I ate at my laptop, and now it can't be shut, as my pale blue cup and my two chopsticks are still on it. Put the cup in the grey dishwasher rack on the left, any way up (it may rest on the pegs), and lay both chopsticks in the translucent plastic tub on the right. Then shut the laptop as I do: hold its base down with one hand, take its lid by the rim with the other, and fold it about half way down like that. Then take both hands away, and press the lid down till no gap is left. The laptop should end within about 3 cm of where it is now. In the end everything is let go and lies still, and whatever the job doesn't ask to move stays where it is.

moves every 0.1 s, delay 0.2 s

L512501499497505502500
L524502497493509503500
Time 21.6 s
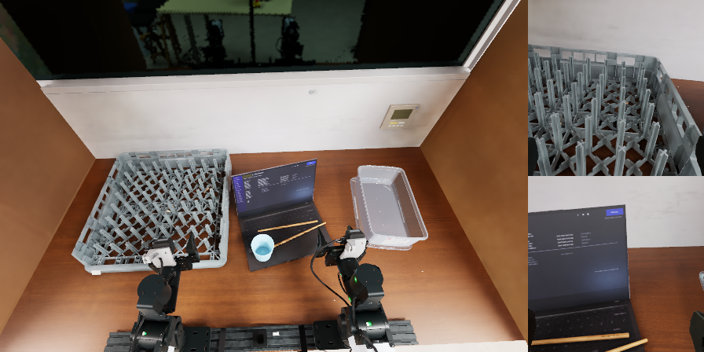C551 R553666334488509599599507511093 L434666331490509599599489511093

L540500495489516506500
L547491494489518508500
L551486494490520509500
L552489494489520509500
L551493495488519509500
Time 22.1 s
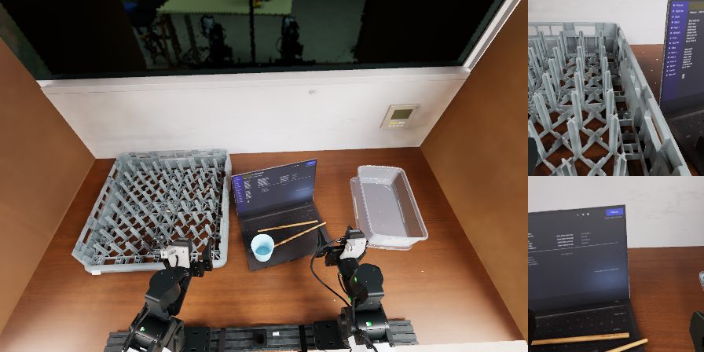C551 R553666334488509599599507511093 L453672328514528595599496486093

L551495495487520509500
L550501496487520508500
L551505496487522507500
L552512494487524506500
L554514493487526504500
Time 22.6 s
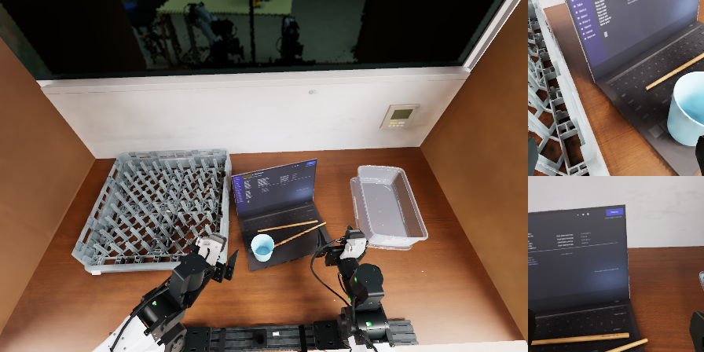C551 R553666334488509599599507511093 L474679323533553578591504459093

L548511494489524502500
L542508495491522501500
L530498497496515499500
L521490499500510497500
L515485501503506496500
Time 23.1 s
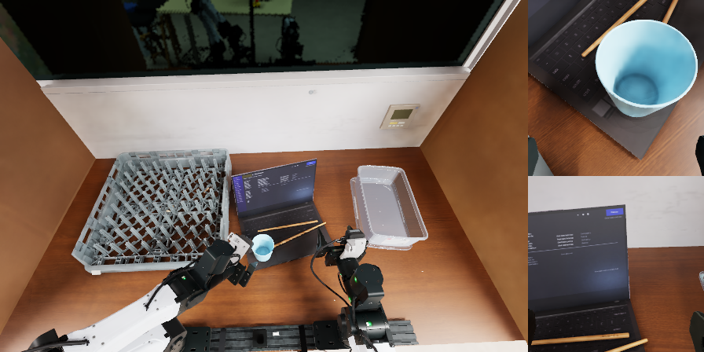C551 R553666334488509599599507511093 L487690319543570557579502439093

L512485503503505496500
L511485503503504496500
L510485504503503497500
L508488504503502497500
L505493502
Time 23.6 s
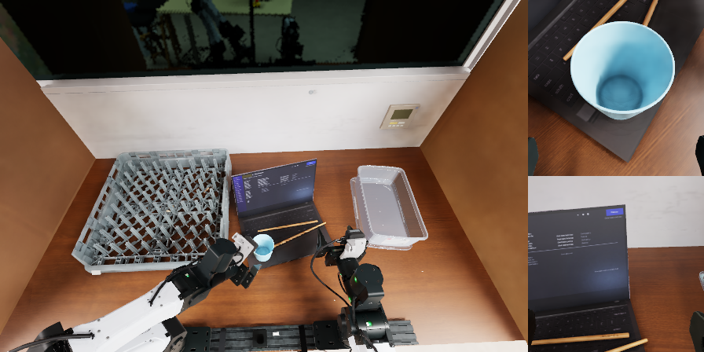C551 R553666334488509599599507511093 L490689318547570554575500434093

L502498500
hold
hold
hold
hold
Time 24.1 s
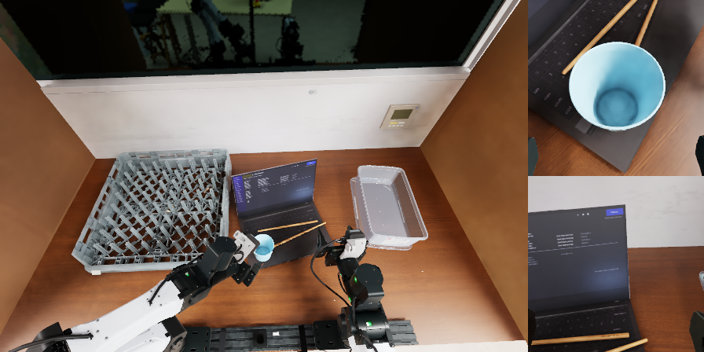C551 R553666334488509599599507511093 L492687319549568555574500433093

hold
L507509508
L515517516
L519528521
L519532522498500502500
L515527518
L511522513
L505512506
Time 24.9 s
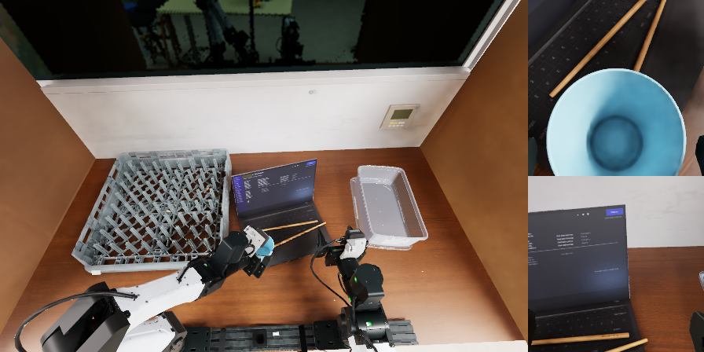C551 R553666334488509599599507511093 L500696328550567555574500433093

L502506502
L500502500500500501467
L499502500500500501467
L499503500500500501484
L498503500500499501486
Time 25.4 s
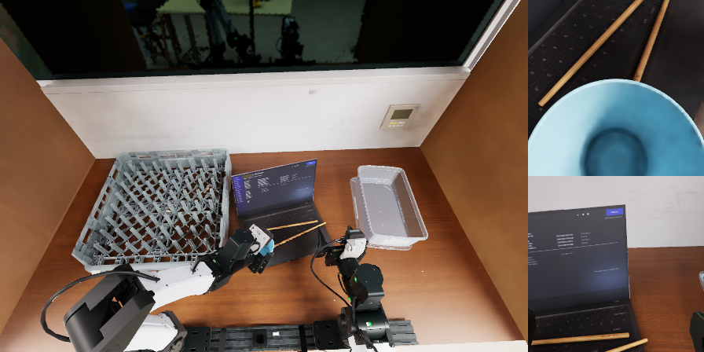C551 R553666334488509599599507511093 L502698329549568555574500433075

L498502500500499501486
L498503500500499501486
L499494501501499499490
L501486502503500497490
L502475503506500494490
L502464504509499492490
L501469503507499493490
L500481502505499496490
L499491500
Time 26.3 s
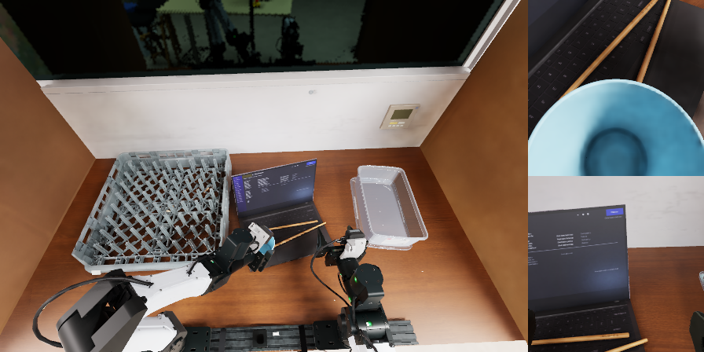C551 R553666334488509599599507511093 L503692330552563558574500433075

L499493500
L499493500
L499493501
L499494501
L499496500
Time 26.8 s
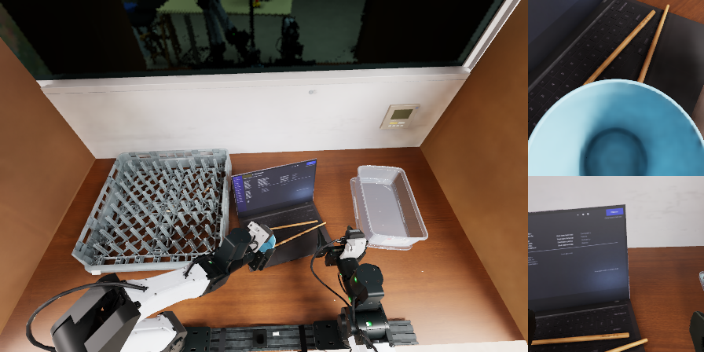C551 R553666334488509599599507511093 L503690330554560559574500433075

L498499500
hold
L498502500
L499502499
L499502499
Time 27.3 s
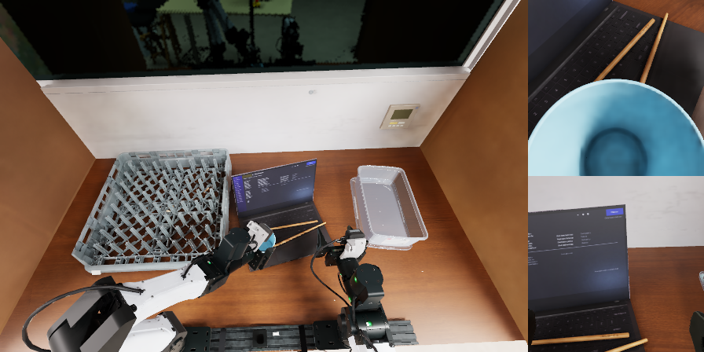C551 R553666334488509599599507511093 L503688330554559560574500433075

L499502499
L499502499
L499502499
L499502499
L499502499
L499502499
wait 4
L495483503499495500490
L490466505498491500490
L479445516499483498490
L472427529503478495490
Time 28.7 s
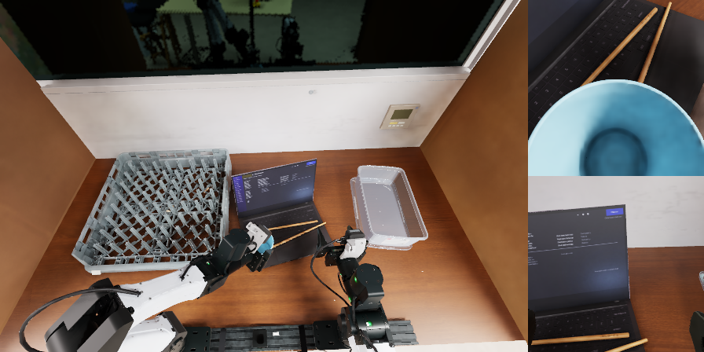C551 R553666334488509599599507511093 L500690328550564558575500434075

L454437536503475495490
L441451539502474497490
L434467537500475498490
L434473535500477499490
L434478535500478499490
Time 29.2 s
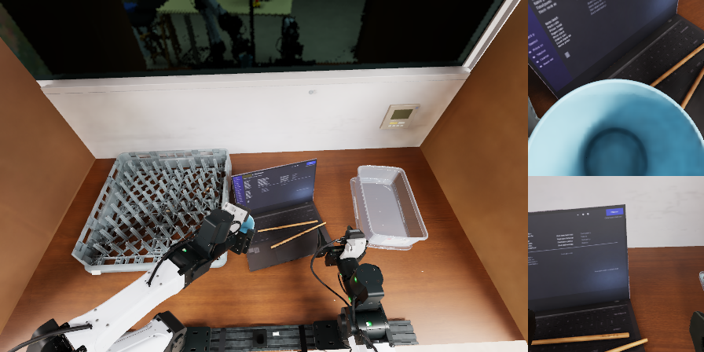C551 R553666334488509599599507511093 L480671340530566569592499461075

L434481534500480499490
L439493531499483499490
L443506529498487499490
L462517521498494500490
L478520514
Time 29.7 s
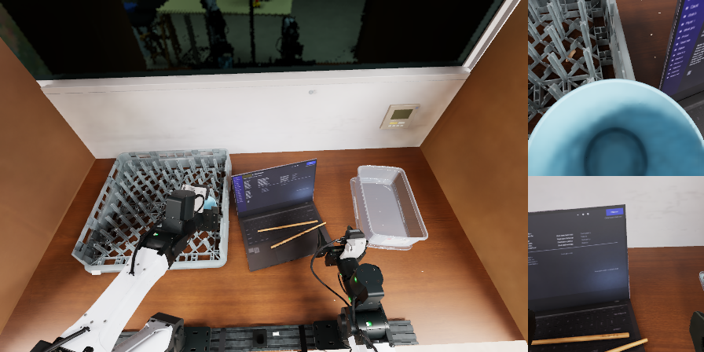C551 R553666334488509599599507511093 L452668352507567574600498492075

L494518505499503500490
L499517500496503500490
L501510501497503500490
L500506502498502500490
L500506502
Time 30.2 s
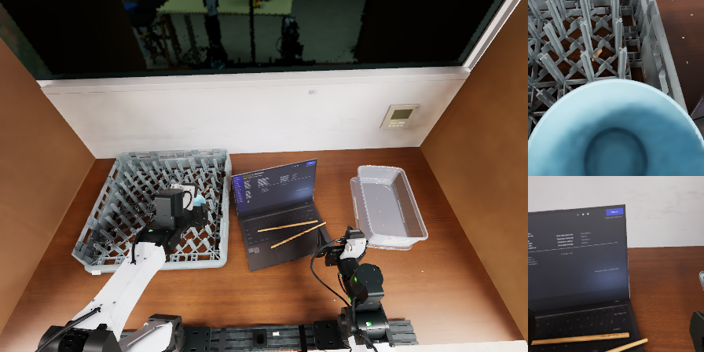C551 R553666334488509599599507511093 L444672357503566575600498497075

L500506502
L500504502
L500502501
hold
hold
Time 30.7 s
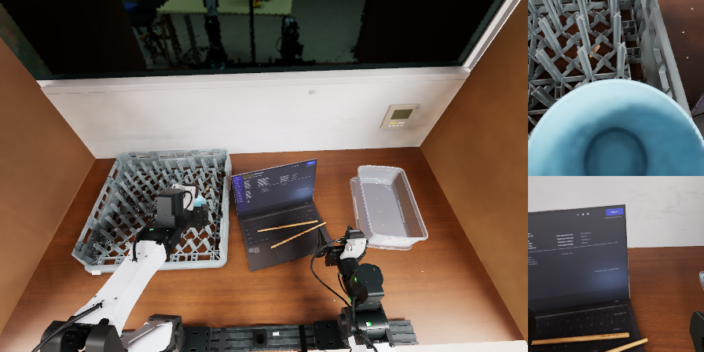C551 R553666334488509599599507511093 L444674357504568573600498496075

hold
hold
L498505502498499500490
L496511503496499500490
L497517503494499500490
L499517503494500500490
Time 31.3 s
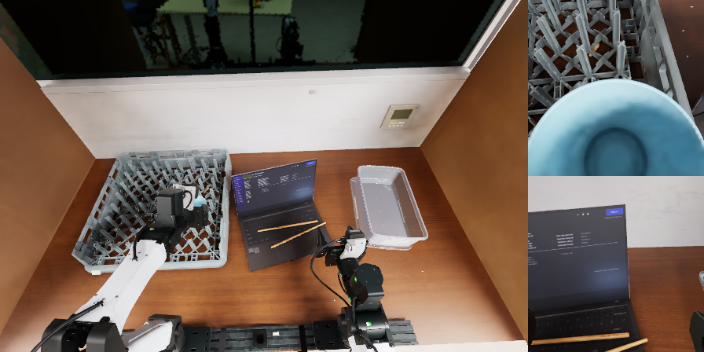C551 R553666334488509599599507511093 L444675357504569572600498496075

L500515503495500500490
L500515502495500500490
L500509501496500500490
L500508500496500500490
L500508500497500500490
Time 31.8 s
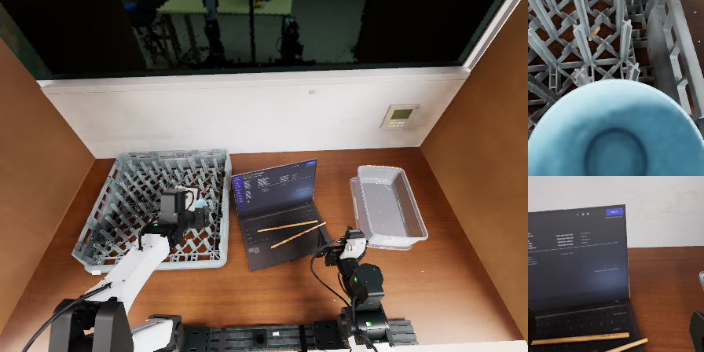C551 R553666334488509599599507511093 L443681358504573568600498496075

L500508499497500500490
L500508499497500500490
L500508499497500500490
L500508499497500500490
L500508499497500500490
R498502502497503502500 L500505499497500500518
R496505503493506504500 L500502499497500500518
R493509507487512507491 L500501499497500500513
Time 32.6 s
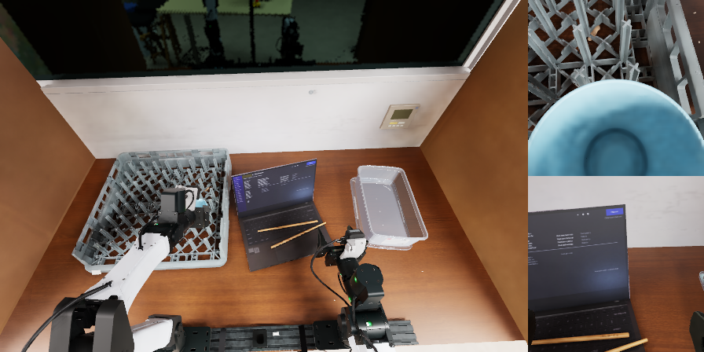C551 R553667334489510599599506511093 L443681358504573568600498496079

R496505510484520510491 L500497500
R499496513484527513489 L500480496
R503491516485533515493 L499465491
R502490517486535517489 L499442488503499500500
R499493516485535518492 L499425489507499500500
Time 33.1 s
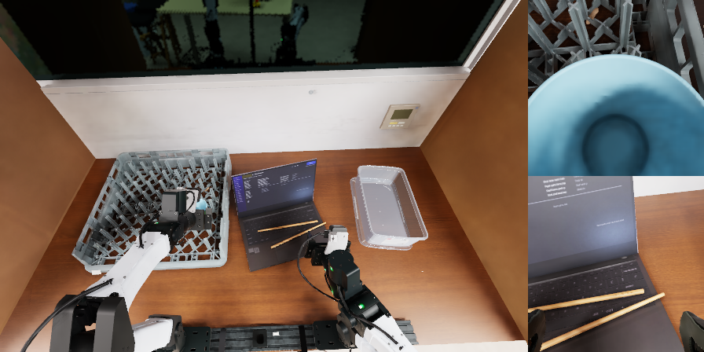C551 R545679335500541591599512495078 L443683353504579561600498496092

R494492517487534520490 L499433492508499500500
R488492519489533522493 L499448494507499499500
R483494520489531522490 L499471495504499499500
R480496520488530522493 L500483498
R477499520487529522490 L500487499
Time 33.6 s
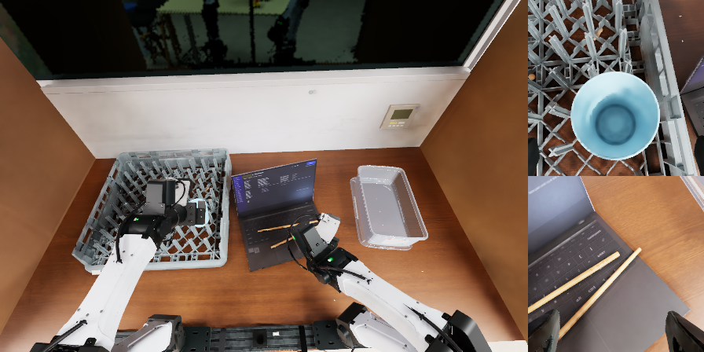C551 R544685336527570567588511453061 L442663350504576564600498496092

R475503519486528522493 L500487499
R475509519485528521490 L500487499
R474514519484528521493 L500487499
R473526519484527520490 L500489500
R473537518483526519493 L500493500
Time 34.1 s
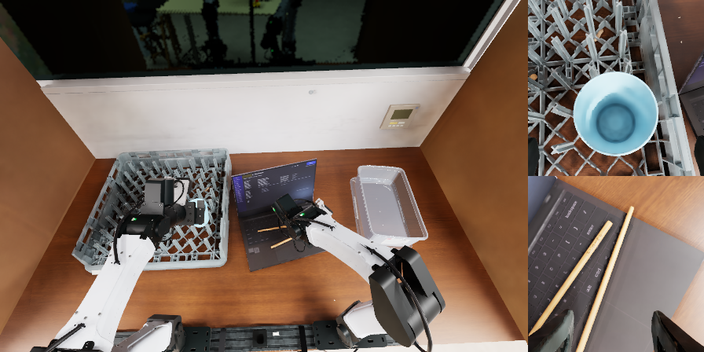C551 R536691340530589534564508424045 L442662350504576565600498496092

R478538512489518514500 L500498499
R483534508495512510500
R488517507500506506500
R494508505500504503500
R498503503
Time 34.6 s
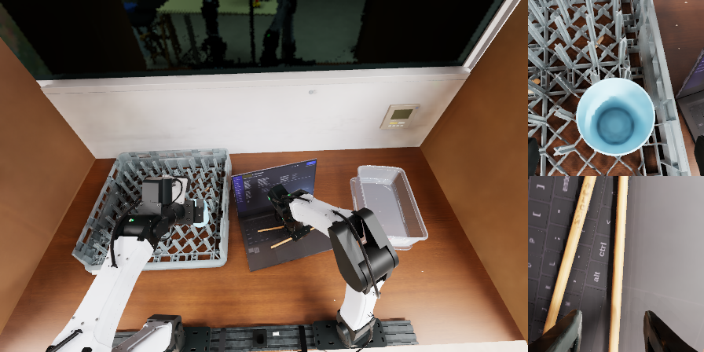C551 R529705342522597514546503411038 L442660350504575566600498497092

R498501504
R499501504
R499501504
R499500504
R499499504
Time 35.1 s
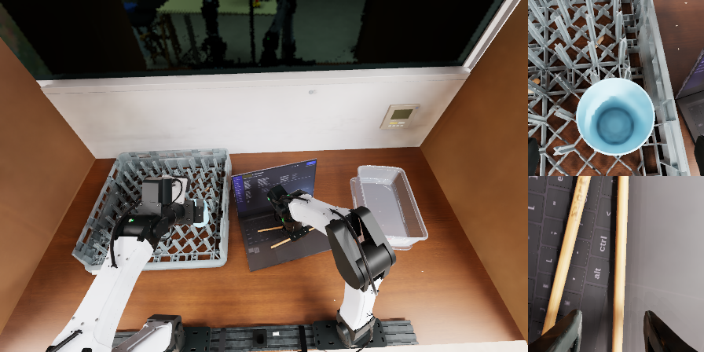C551 R529706342521597513544502410038 L442660350504575566600498497092

R499498504
R499498504
R499498504
R499498503
R499498502
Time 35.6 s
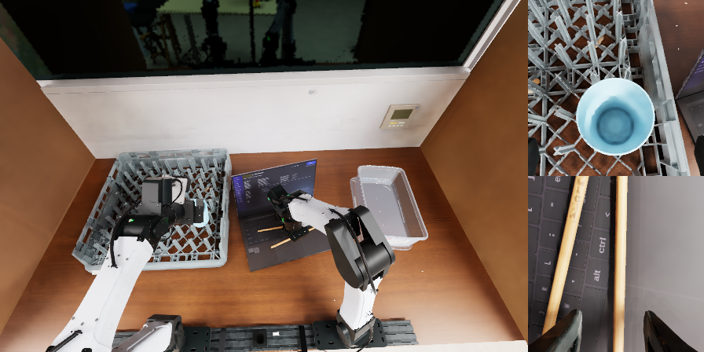C551 R529707342521597513543502410038 L442660350504575566600498497092

R499499501
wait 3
R500502500
R501505499499500499500
R502507497497500498500
R502510496497500498500
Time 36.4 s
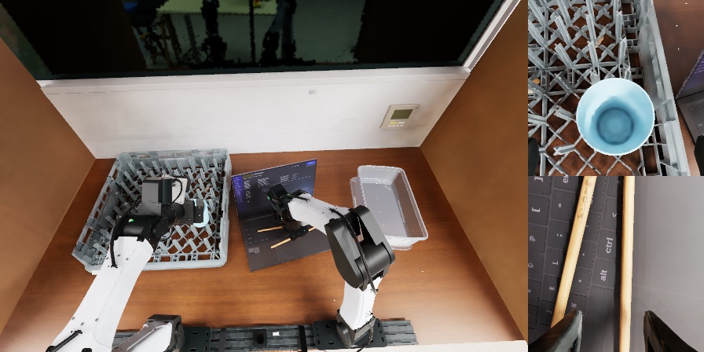C551 R528706343521597514543503410038 L442660350504575566600498497092

R502509496497500498500
R503508496497500498500
R503509495497500498500
R503509495497500498500
R503509495497500498500
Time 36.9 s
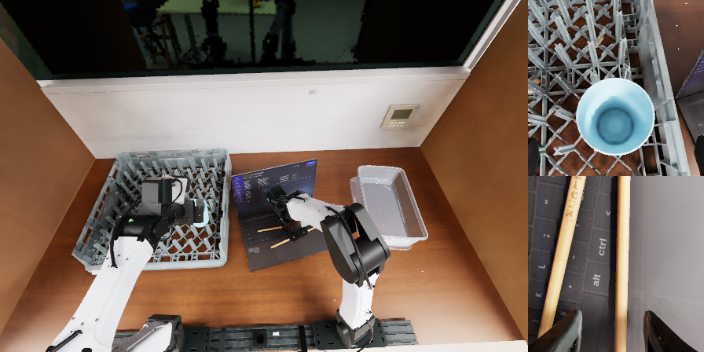C551 R529709342522597511543500410038 L442660350504575566600498497092

R503510495496500498500
R503510495496500497500
R503509495497500498500
R500500500500500500500
hold
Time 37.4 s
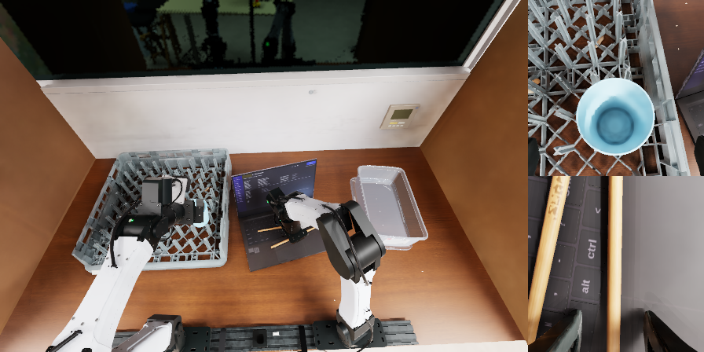C551 R529712341524597507543496410038 L442660350504575566600498497092

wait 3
R500499500
R500499500500500500462
R500499500500500500462
R500500499500500500487
R501500499500500500494
R500500499500500500494
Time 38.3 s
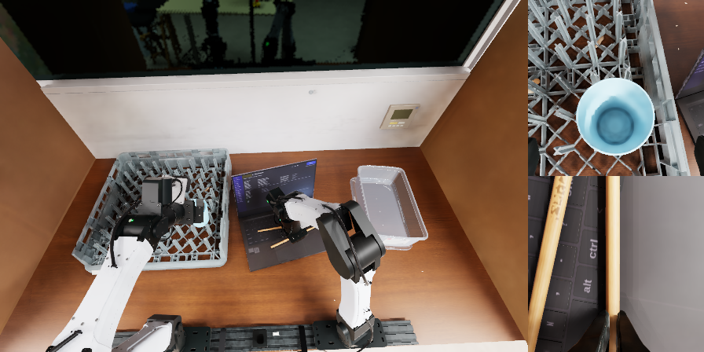C551 R529712342524597508543496410006 L442660350504575566600498497092

R500500499500500500494
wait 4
R498482504505500503494
R496465508510500506494
R508445513513495507494
R521432515513490507494
R542436512506482502494
R552444508500475498494
R557451510498470496494
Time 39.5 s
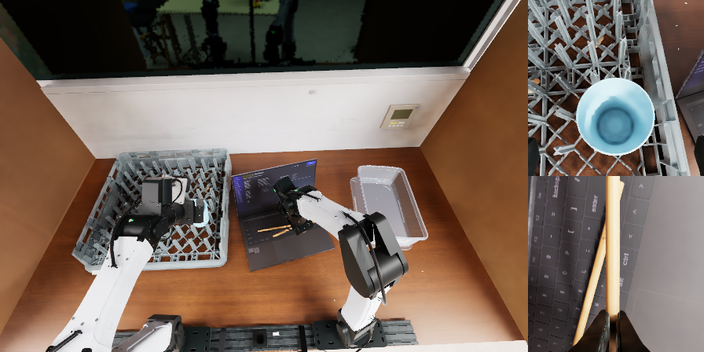C551 R535694347517596522545512412006 L442660350504575566600498497092

R558454512499466496494
R561462514499464496494
R562470515498462496494
R563480517498461496494
R563489519497461496494
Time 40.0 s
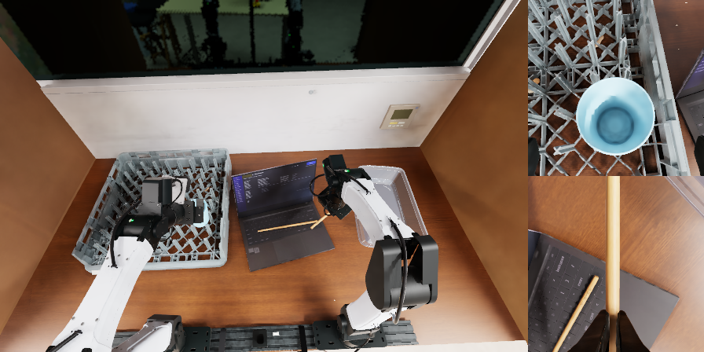C551 R565678352515596522568507427006 L442660349504575566600498497092

R563499519495461496494
R563503519495462496494
R563502520497462496494
R563501521498462496494
R557516520498464497494
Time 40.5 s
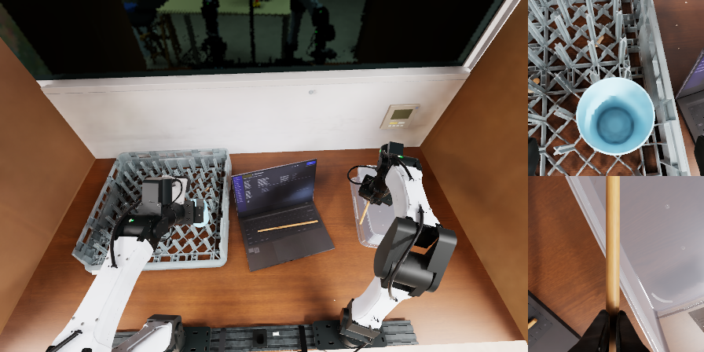C551 R597676361512597523589500455006 L442660349504575566600498497092

R552531520498467498494
R531554513498474499494
R515567510500481500494
R499570501499487502494
R490573493496491505494
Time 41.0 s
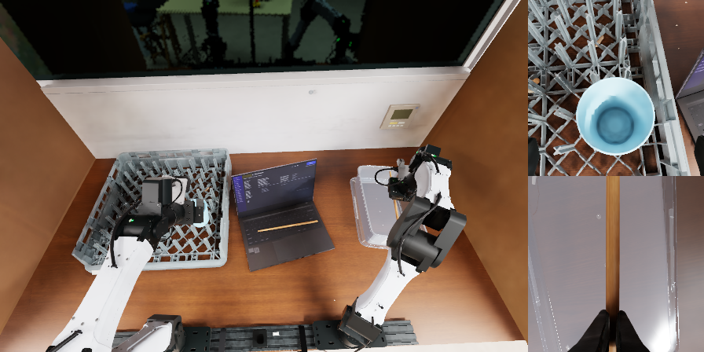C551 R621688369511596526598493482006 L442660349504575566600498497092

R488558491495494505494
R488541492496496505494
R490523494498496504494
R492515495498497504494
R491513495498497504515
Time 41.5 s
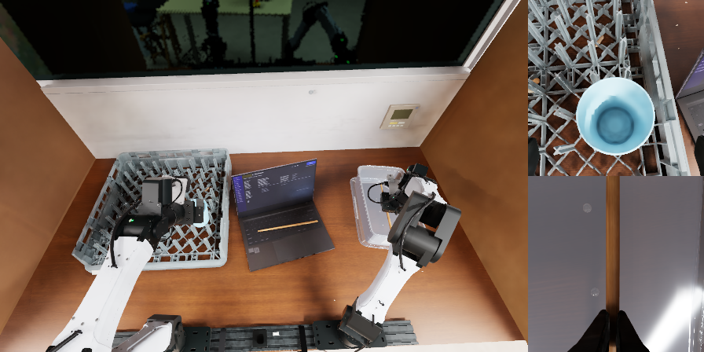C551 R621706369509596525599494488006 L442660349504575566600498497092

R491512495498497504515
R491512495498497504511
R491513495498497504500
R492511496498497504500
R495508497499498503500
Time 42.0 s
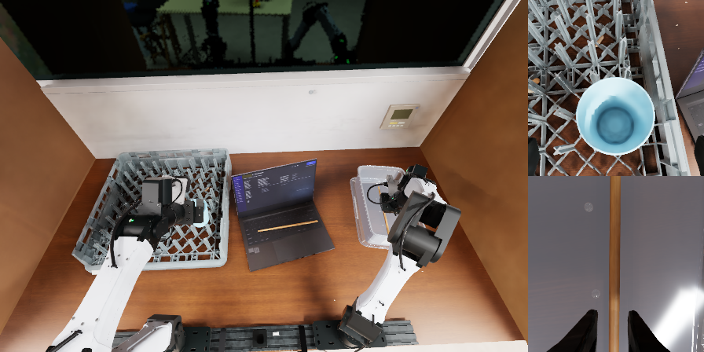C551 R620707368508597524599494489020 L442660349504575566600498497092

R497503499
hold
hold
hold
hold
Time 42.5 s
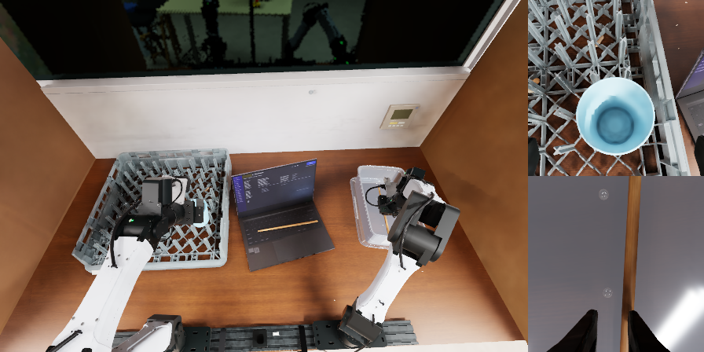C551 R618710368505597524600497491020 L442660349504575566600498497092

R500482500
R500464500
R502436503
R508410513506501495500
R495401514509507494506
R479402510510513493506
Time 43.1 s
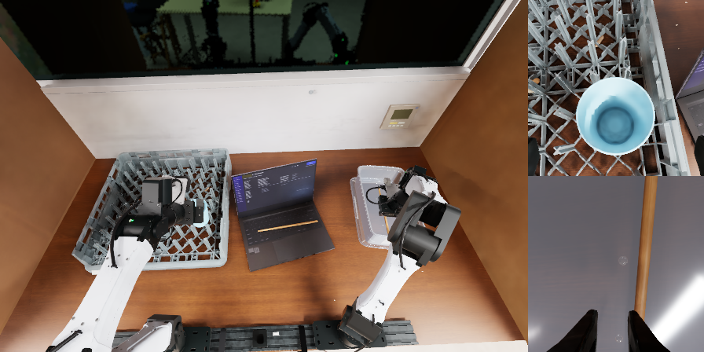C551 R616702364499599515600502491020 L442660349504575566600498497092

R453427503509523494505
R436450501508530495500
R426472491505536498500
R427485486503540499500
R430489485503543499500
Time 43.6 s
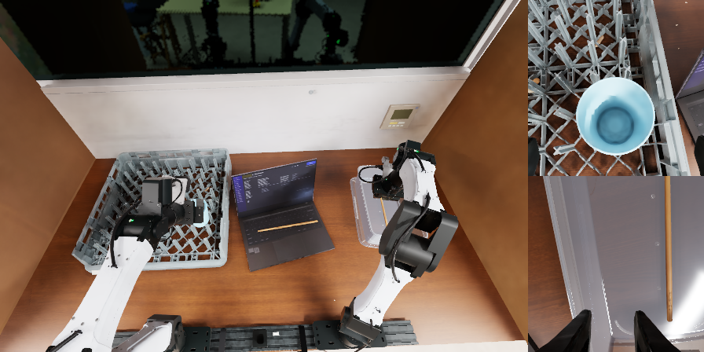C551 R598680365506598520597500476027 L442660349504575566600498497092

R431487486504545498500
R432490487506546498506
R433495485506547498506
R436504486505548498500
R437511488506548498500
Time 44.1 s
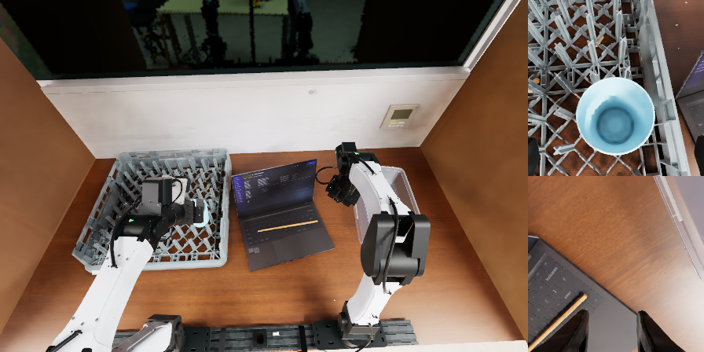C551 R563681359513598514579498439031 L442660349504575566600498497092

R440524492505548498500
R441533494504547498500
R449540499505542498505
R454542505508536498505
R470535510509526498500
